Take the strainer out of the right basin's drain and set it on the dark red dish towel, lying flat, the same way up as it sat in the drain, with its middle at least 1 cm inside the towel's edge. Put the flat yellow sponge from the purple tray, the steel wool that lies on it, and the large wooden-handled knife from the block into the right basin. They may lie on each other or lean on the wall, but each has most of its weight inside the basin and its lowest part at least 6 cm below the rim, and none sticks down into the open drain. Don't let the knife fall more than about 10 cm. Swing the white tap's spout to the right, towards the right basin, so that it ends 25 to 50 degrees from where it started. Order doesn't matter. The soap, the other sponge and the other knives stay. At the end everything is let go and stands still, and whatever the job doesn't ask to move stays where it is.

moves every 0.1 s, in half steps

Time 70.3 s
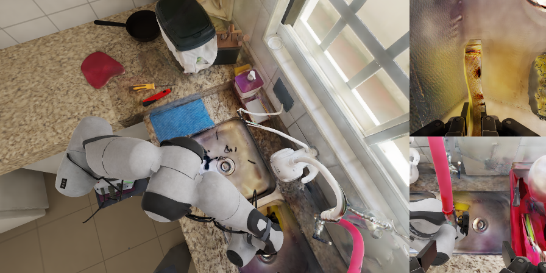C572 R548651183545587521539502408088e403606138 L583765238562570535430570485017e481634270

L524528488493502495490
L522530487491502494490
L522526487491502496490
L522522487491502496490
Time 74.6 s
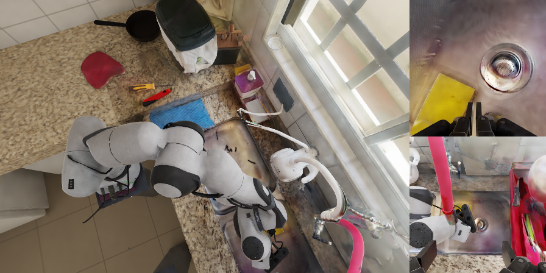C572 R548651183545587521539502408088e403606138 L572765212536593492430521431007e484636283

L473514448482490519500
L477512454484494517493
L480508459487496516493
L481504460490496515494e503516497
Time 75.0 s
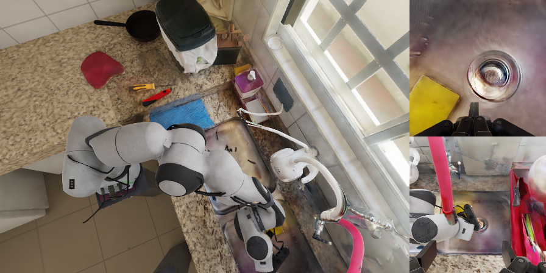C572 R548651183545587521539502408088e403606138 L571768207532594487434512426000e486641284

L480504464490498513500e501512496
L480502464493498512500
L480500464493500512500
L478500463493500512500
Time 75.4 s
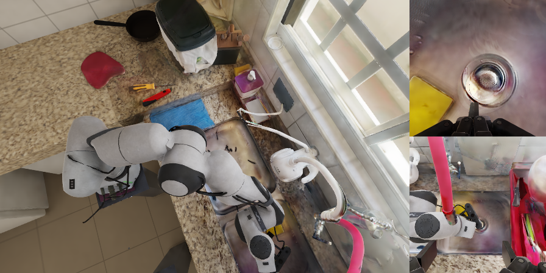C572 R548651183545587521539502408088e403606138 L572770204528594483437505422000e487644284

L478500463493500512500
L477498471496502511500
L479496477499504508500
L479494483500506506500
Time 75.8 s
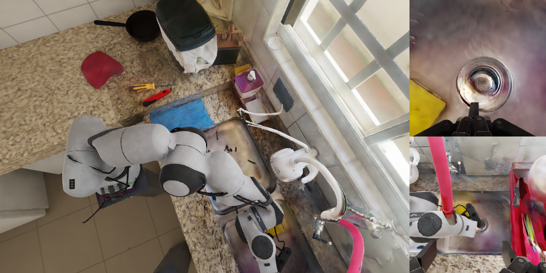C572 R548651183545587521539502408088e403606138 L572771201527594481439501421000e487646283

L478492485501506507500
L476490484501506507500
L476490484501506507500
L478492489502506505500
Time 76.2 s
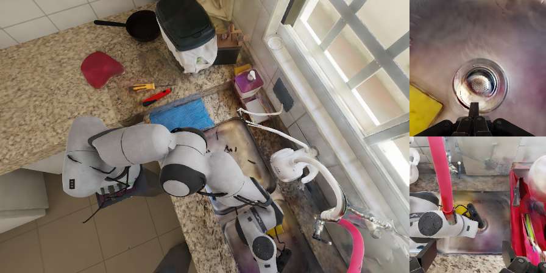C572 R548651183545587521539502408088e403606138 L571770199525595479437500422000e487646283

L482496497502504505500
L484498502
L489498506
L493498508
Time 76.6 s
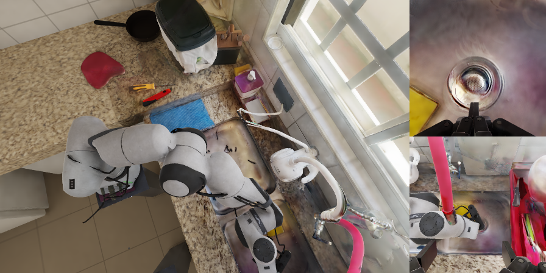C572 R548651183545587521539502408088e403606138 L569770199523595480436499423000e487646283

L495496507
L498494506
L499494504
L499494502
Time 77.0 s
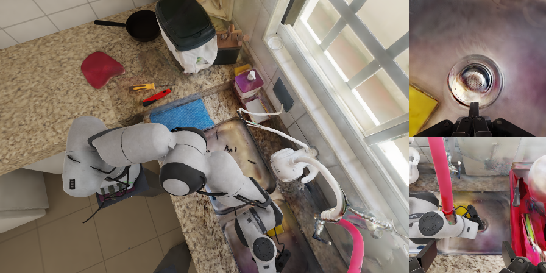C572 R548651183545587521539502408088e403606138 L569770199523595480436499423000e487646284

L499494502
hold
hold
hold
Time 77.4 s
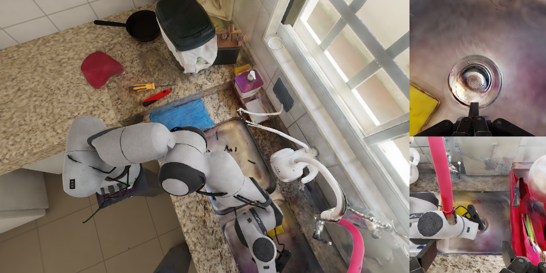C572 R548651183545587521539502408088e403606138 L569769199523595480436499423000e487645284

hold
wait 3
L509512495506508502500
L517522490509520506500
L527532481511532509500
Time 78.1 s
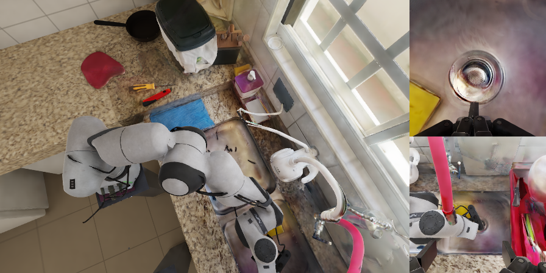C572 R548651183545587521539502408088e403606138 L568770201521596482434500425000e487645284

L539542466513540512500
L545554458513544512500
L548564455512546513500
L546566460508540512500
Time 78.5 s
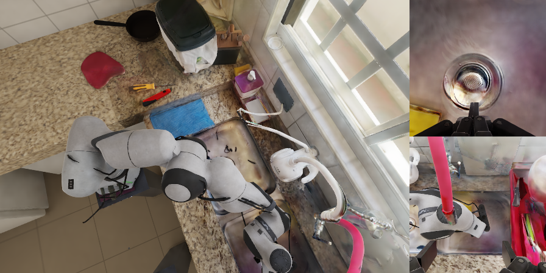C572 R548651183545587521539502408088e403606138 L571773198510599488417502444000e487654278

L544566466507532509500
L537566478502520505500
L530564489501510503500
L525554497
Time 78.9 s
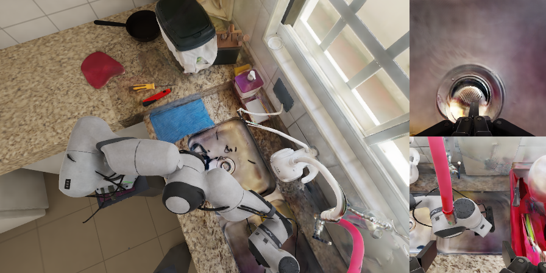C572 R548651183545587521539502408088e403606138 L574779194506599490412501453000e486665270

L522546500
L519540501e485546468
L515538500e487540469
L514538502
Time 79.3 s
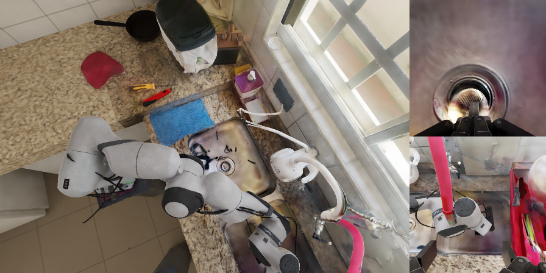C572 R548651183545587521539502408088e403606138 L574783194504599490412499453000e485669268

L516536498
L516536498
L518534499
L517530500
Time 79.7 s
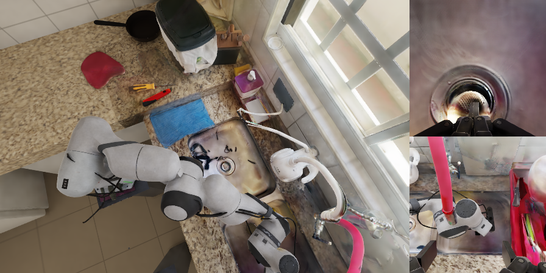C572 R548651183545587521539502408088e403606138 L574785194504599491412499453000e484671266

L517526500
L517524500
L515522500
L514522502
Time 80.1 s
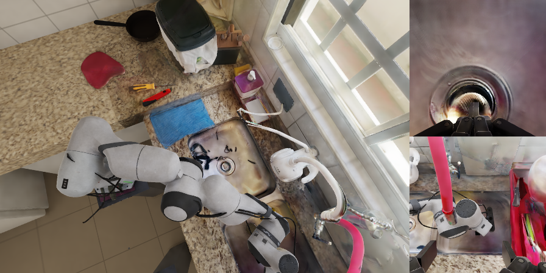C572 R548651183545587521539502408088e403606138 L574786194504599490411499454000e484672265

L514518502
L516510502
L512508503
L509508504
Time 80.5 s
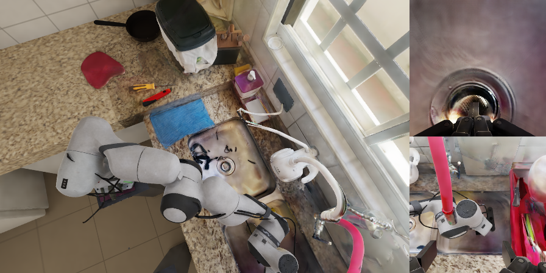C572 R548651183545587521539502408088e403606138 L575787193505599490411499454000e483674264

L507508505
L504508506
L502508505
L500508504
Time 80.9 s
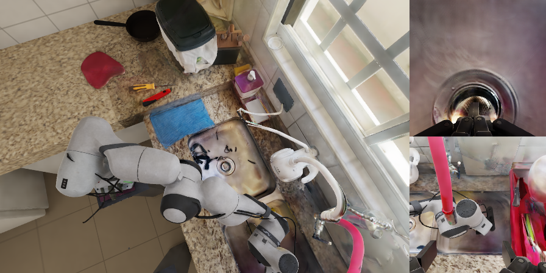C572 R548651183545587521539502408088e403606138 L576787194505599490411500454000e483674264

L500508504
L500508504
L499508504
L499508504
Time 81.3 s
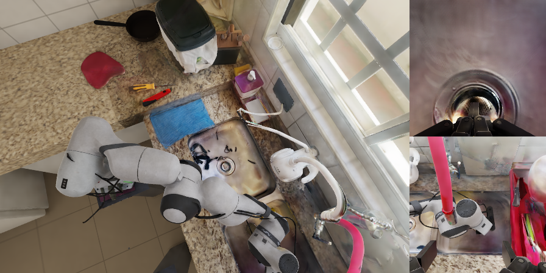C572 R548651183545587521539502408088e403606138 L577787194505599490411500453000e483675264

L498508506
L498508506
L498508506
L498506506
L498506506
L498506506500500500539
L498506506500500500539
L496506505500500500537
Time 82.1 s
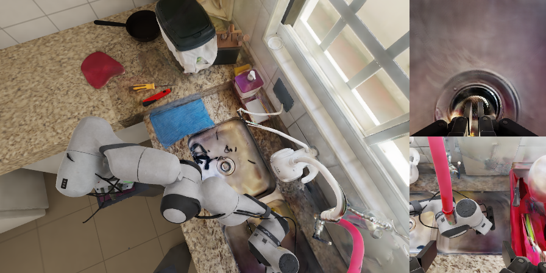C572 R548651183545587521539502408088e403606138 L577787194506599489412500453012e483675264

L494508504499500502528
L491510505499500502526
L491510505501500503525
L491510505501500503525
L490512504501502503525
L490512504501502503525
L490512504501500503524
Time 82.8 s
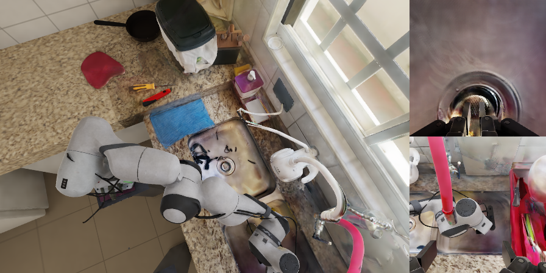C572 R548651183545587521539502408088e403606138 L578786193506599489411501454015e483674264

L490512504501500503524
L490512504501500503524
L490512504501500503524
L490512504501500503524
L490512504501500503524
L490512504501500503524
L490512504501500503524
L490512504501500503524
L490512504501500503524
L490512504501500503524
L490512504501500503524
L490512504501500503524
L490512504501500503524
L490512504501500503524
L491492505501500503524
L493474506501500503524
L494454509499498502524
L492436510499496502524
L478416522494482498524
L465400533490468494523
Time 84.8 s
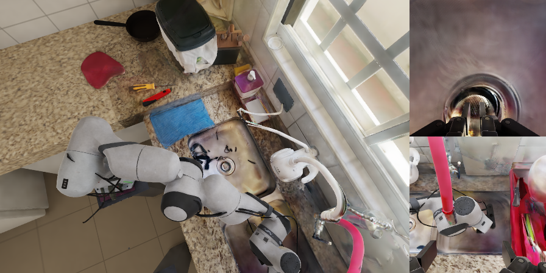C572 R548651183545587521539502408088e403606138 L579783193508599487412501452016e484672265

L444390553488458493523
L424386577489454491523e505284605
L401380602491458494523e484268604
L398410593500472500523
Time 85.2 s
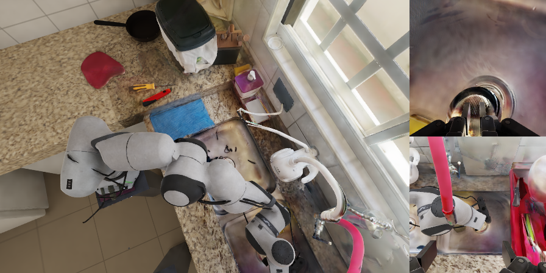C572 R548651183545587521539502408088e403606138 L579767197520595478426500433016e487651278

L395444574506484507523
L391434577502482505523
L394412587501482503523
L410420580502486501523
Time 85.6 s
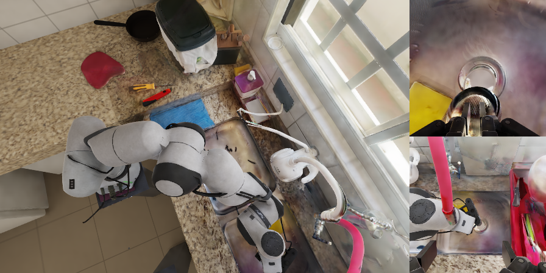C572 R548651183545587521539502408088e403606138 L570761205520595478431498428016e484636284

L406404600506488500523
L396400613507486503523
L405420591507490505523
L394416602508488507523
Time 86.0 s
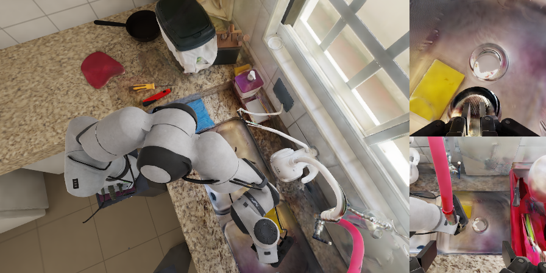C572 R548651183545587521539502408088e403606138 L564750216521596480434499425016e479622292

L394428598511488511523
L389434600511486515523
L390440602514486519523
L403454586515490517523
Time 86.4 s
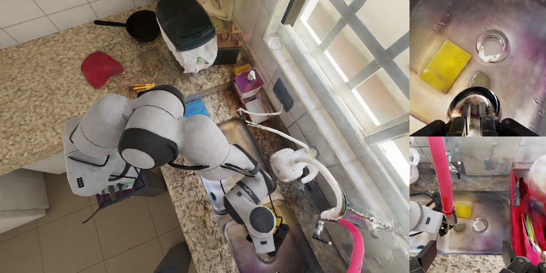C572 R548651183545587521539502408088e403606138 L557742227517597482440496420016e472611298

L404462589519492518523e430420513
L401468592522492522523e431426507
L395470600524492527523
L407472586522494522523
